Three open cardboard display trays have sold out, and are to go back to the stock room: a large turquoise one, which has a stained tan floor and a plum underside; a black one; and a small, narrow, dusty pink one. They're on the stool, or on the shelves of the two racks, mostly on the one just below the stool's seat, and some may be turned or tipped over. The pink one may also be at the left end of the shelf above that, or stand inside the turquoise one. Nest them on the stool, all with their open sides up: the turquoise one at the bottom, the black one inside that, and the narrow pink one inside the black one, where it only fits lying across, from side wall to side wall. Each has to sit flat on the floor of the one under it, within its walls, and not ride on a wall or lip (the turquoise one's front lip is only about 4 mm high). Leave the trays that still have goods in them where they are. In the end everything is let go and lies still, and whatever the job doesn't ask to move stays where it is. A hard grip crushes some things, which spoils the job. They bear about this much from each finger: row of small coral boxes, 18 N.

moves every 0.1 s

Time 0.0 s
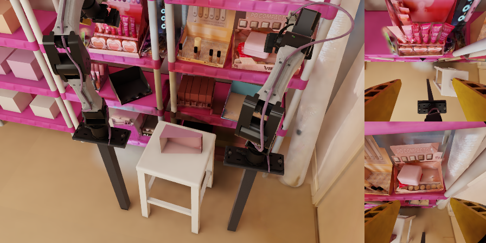C549 R588646466516554583598502480094 L425647500511587548598498480094

R493503498498498497460 L501501500500500500460
R487506497496496494460 L502501499500500500460
R476512492493491488460 L505503498500500500460
R471516487491489483470 L506503498501500500470
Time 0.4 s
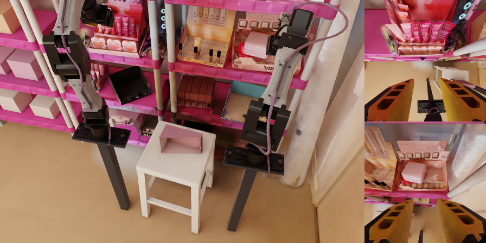C549 R581648466512556582599496489038 L425648499511588546598498480039

R471519482490488480480 L509504497502500500479
R475520481490489478495 L510501497503499500494
R480521480489490477500 L512501496504499500500
R482521480489490476500 L513502496504499500500
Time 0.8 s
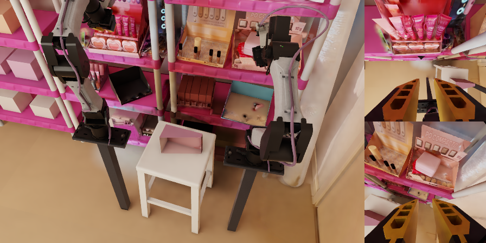C549 R568653461508561579597476509026 L429651497511589545598499478026

R485521480489490476500 L514505496504499500500
R487522479490491476500 L515506496504499500500
R489523480490491476500 L517507496505498500500
R490523480491491475500 L518508495505498499500
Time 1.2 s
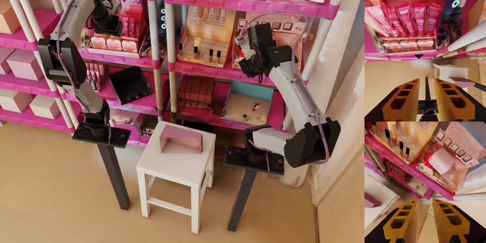C549 R558660455507566574586458530026 L435656494512589544597500476026

R492522480492491475500 L520510495506497499500
R493521480493492476500 L520511496506497499500
R494522481493492476500 L522513496506497499500
R494523482493492476500 L523514497506497499500
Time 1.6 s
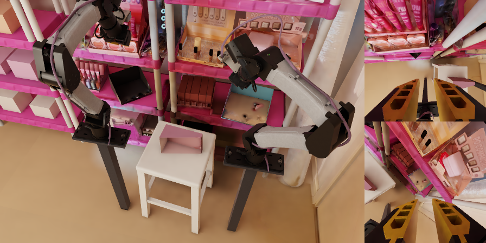C549 R551667449508571570567444549026 L443662491512589545596501473026

R495523482494492476500 L525516498507496498500
R494522482495492477500 L527517498507496498500
R494520483497491477500 L528518499507496498500
R494519483498491478500 L530518500508496498500
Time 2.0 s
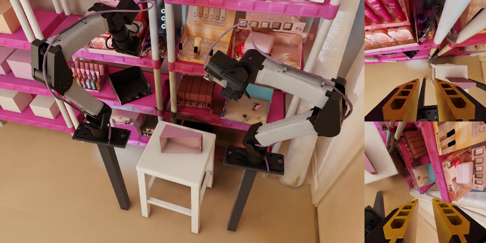C549 R544675443512574566544436563026 L452671487512588546595502470026

R500512489500495483500 L520509503507495497500
R500511490500496484500 L521510504507495497500
R497511490500495484500 L524513504507495497500
R497509491501494485500 L523514502506496498500
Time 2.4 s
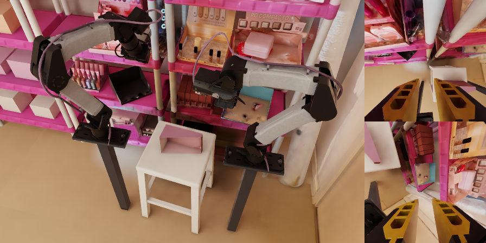C549 R539680438517574565526433570026 L460677485513586549595503470026

R495511490500493484500 L525518501505496499500
R494511490501493484500 L527517502507496498500
R495510491501493484500 L526517501506496498500
R493512490501492483500 L528519500506496498500
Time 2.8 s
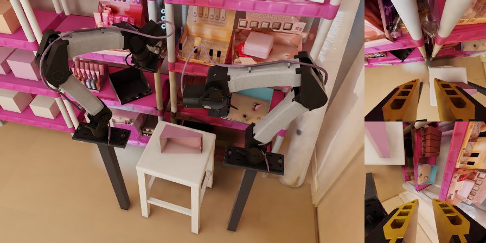C549 R533685434520574565510433574026 L468685483512586550595505469026

R492512491501492483500 L529519502507496497500
R491512491501492483500 L530519501507497497500
R489513491500491483500 L530521501506496497500
R486513491500491485500 L531521502507496497500
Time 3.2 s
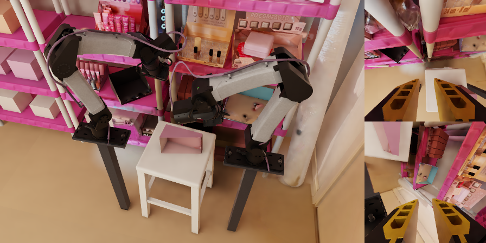C549 R528691431525571566491434574026 L477693481512584552595506468026

R484513490500491485500 L532522502507496497500
R480513490500490485500 L532524501507497497500
R478514491499490485500 L533524502507497497500
R477515492499490485500 L534524502507497496500
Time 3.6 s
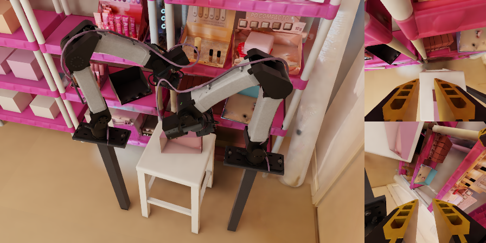C549 R521697427528567568475437573026 L487703479512583555594507468026

R485509495499492488500 L525516504506496496500
R485510495499492488500 L525515504506496496500
R483512496499491486500 L528516504507497496500
R477517495499489483500 L534523502507498497500
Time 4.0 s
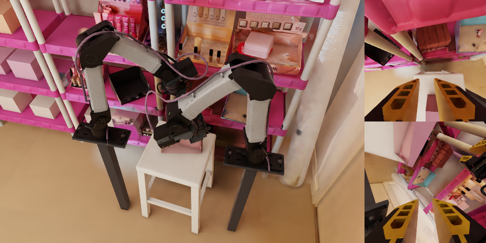C549 R515703425530566569463441572026 L494712478512581557594509468026

R484513496499491486500 L528514503506498496500
R483513498499491486500 L531511506506498494500
R481513499499490485500 L534510507507498494500
R476518500500488483500 L540519505507498495500
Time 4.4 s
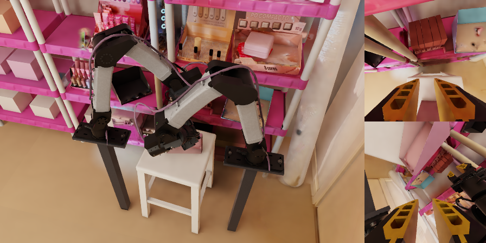C549 R507709424531564570451447570026 L502720477513580559594508468026

R484513501500490485500 L530514503506498496500
R484513502501489485500 L529514504506498496500
R480513504501488484500 L531514505507498495500
R474519504502487482500 L538521505508499495500
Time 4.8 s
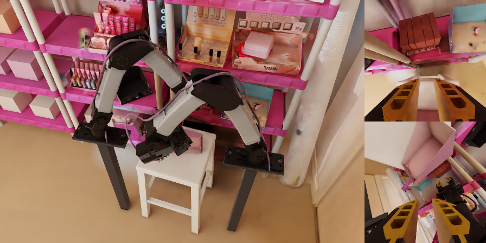C549 R500716423532563571441455566026 L510728477514578561594508468026

R482514505502489484500 L528517504506499496500
R483513505502488484500 L528516505506499496500
R481513506502487483500 L531516508507498495500
R475518507501486481500 L538521509507499495500
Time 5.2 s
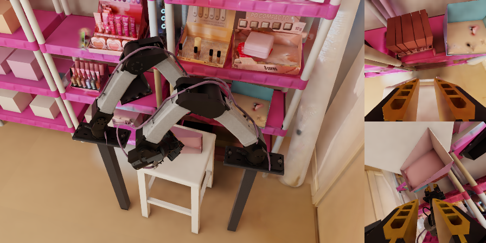C549 R492723424531561573430462561026 L519736477516576563594507467026

R483514507502489483500 L528517506506499496500
R485514507502488482500 L527516510506499497500
R483514507502487482500 L529516514506499496500
R478520507502486480500 L537521517506500496500
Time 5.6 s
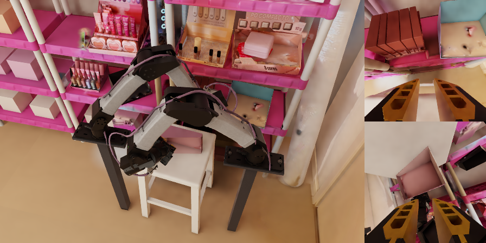C549 R484731424529559576421470554026 L528743479519573565594505467026

R486515507502488482500 L525516514505500498500
R488515507502488481500 L523515518505500499500
R487515508502487480500 L524514525505500498500
R480520508502486479500 L530517532505500498500
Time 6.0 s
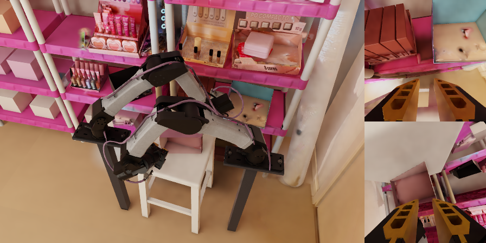C549 R476738424527557578414478546026 L536750483522571567594503466026

R490515508502489481500 L520514526504500499500
R497510508502490482500 L516513527504501500500
R501504507503492484500 L515512526503501500500
R498504507503493486500 L518512528503501499500
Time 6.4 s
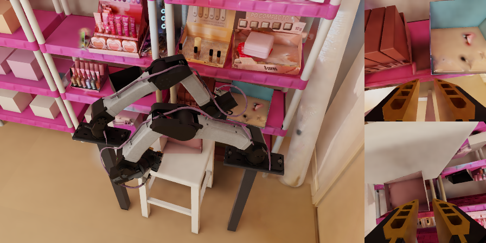C549 R472743425525555579409486539026 L542754491523569569594502466026

R500505507503493486500 L515512526
R504504507503494486500 L511511521501502500500
R507501507503495487500 L510509517
R507499507504496489500 L508508514
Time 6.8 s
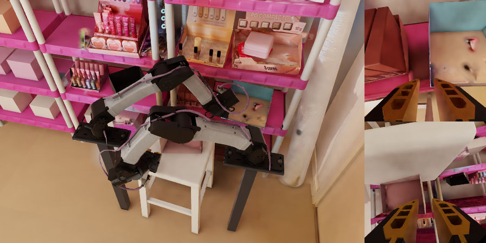C549 R470745425525555580407490536026 L545756497524568569594501466026

R508498507504497490500 L507507512501502500500
R508498506504498490500 L506507511
R508498506503498491500 L505507511
R509498506503498490500 L506507512
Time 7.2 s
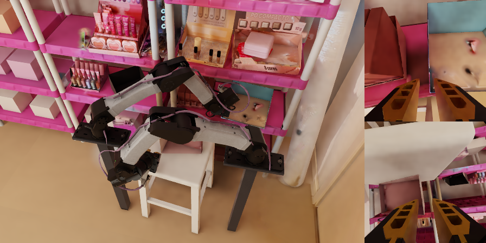C549 R470745425524554581407490534026 L547758500525568569594501465026

R510497506503498491500 L505506512501501499500
R509497505502499492500 L504506509
R506497503501500495500 L502505506
R503498501 L502504504
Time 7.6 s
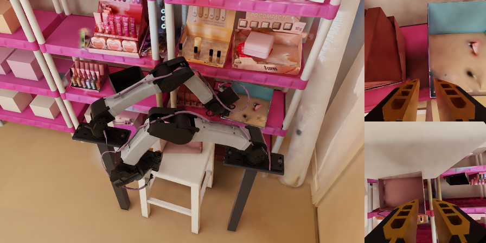C549 R472745427527550582406497533026 L547758501525568569594501465026

L503504504
L502503504
L502503504
L501503504
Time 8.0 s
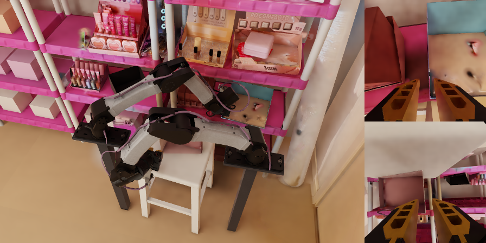C549 R472744427528550582406497533026 L548759502526568569593501465026

L501501503
L501500502
hold
hold
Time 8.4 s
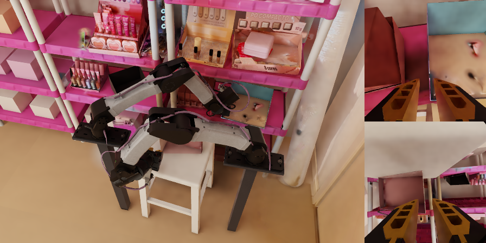C549 R472744427528550582406497533026 L548759503526568569593501464026

hold
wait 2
R502502505 L504502505
R505503510499501499500 L508504511501500499500
R508505519499502498500 L511506519
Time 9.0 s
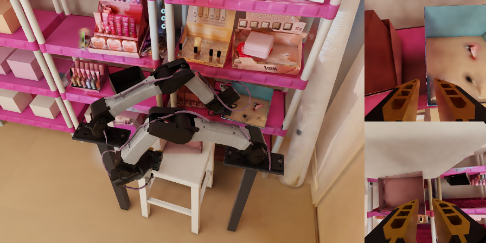C549 R473745428528550582406498534026 L551759505527566570593499464026

R510504524499502498500 L508509523
R507502520 L504508518
R504500517 L502508515499501503500
R499498513 L501508512499501503500
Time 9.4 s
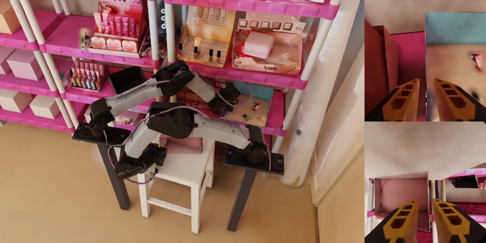C549 R477748434533550580407502537026 L553761511528565571594498465026

R498496513500498502500 L503508511499501503500
R496493513501498503500 L501508510499501503500
R495491511501498504500 L498507506498501504500
R495491509501498504500 L498506504498501504500
